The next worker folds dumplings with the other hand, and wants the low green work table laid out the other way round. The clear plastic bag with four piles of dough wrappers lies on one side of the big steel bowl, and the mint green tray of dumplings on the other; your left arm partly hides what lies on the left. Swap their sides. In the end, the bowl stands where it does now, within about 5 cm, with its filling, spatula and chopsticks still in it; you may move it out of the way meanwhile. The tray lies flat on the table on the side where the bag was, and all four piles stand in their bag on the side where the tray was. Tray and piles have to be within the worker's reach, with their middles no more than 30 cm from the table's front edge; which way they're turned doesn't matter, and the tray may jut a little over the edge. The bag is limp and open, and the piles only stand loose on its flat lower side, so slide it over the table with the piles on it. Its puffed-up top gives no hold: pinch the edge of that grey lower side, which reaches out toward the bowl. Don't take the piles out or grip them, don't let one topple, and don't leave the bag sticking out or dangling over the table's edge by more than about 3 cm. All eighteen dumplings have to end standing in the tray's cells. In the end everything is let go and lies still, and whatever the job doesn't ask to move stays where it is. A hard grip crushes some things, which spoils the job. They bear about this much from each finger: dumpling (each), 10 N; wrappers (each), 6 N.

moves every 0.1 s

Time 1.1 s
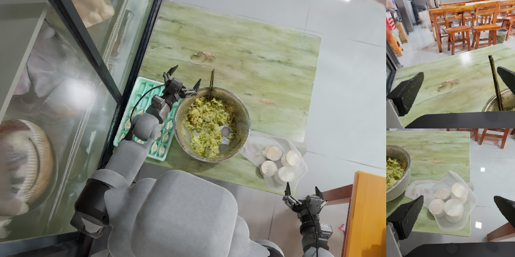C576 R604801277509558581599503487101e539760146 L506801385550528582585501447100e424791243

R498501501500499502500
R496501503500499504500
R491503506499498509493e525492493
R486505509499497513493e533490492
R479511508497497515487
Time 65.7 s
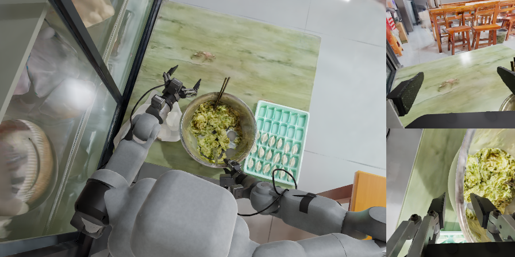C576 R539836298469580551493444583039e632721234 L506801385550528582585501447100e424791243

R500498502
hold
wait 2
R502494496
R504488493
R508476487
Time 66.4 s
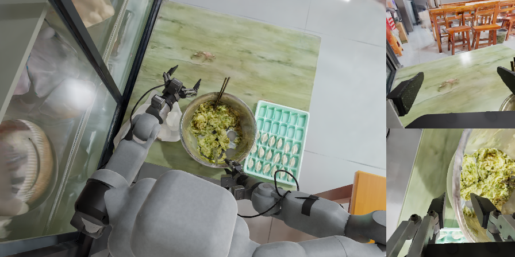C576 R541832297470580552493444583039e633718229 L506801385550528582585501447100e424791243

R511466482
R512461487
R512461493e500484441
R516461502e496490441
R517461506
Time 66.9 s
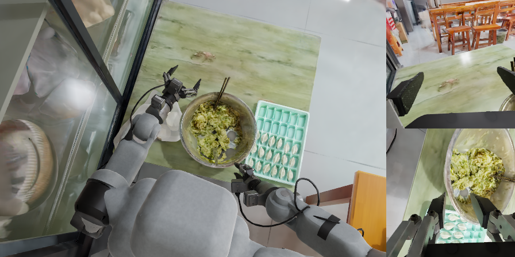C576 R548814292470581550493445583039e634710205 L506801385550528582585501447100e424791243

R513470508
R509479506
R504490502
R501496502
hold
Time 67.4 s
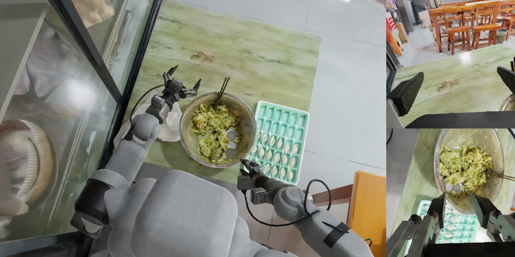C576 R551807294470580552493444583039e632709195 L506801385550528582585501447100e424791243

hold
hold
hold
hold
hold
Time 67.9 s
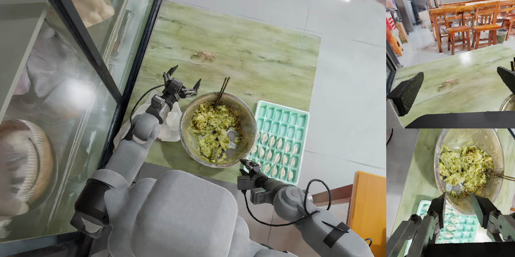C576 R551807294470580552493444583039e632709195 L506801385550528582585501447100e424791243

hold
hold
hold
hold
hold
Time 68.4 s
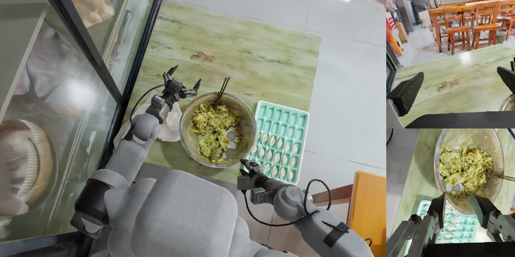C576 R551807294470580552493444583039e632709195 L506801385550528582585501447100e424791243

done
